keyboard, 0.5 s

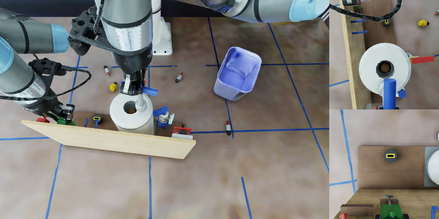R -307 550 218, 0 100 -2, 99 0 -10, 35. L -50 388 242, 0 100 2, 24 -2 97, 16. Camera 817, 3 91 42, 100 -4 0

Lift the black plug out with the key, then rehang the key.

R> f3 x34 L> x16
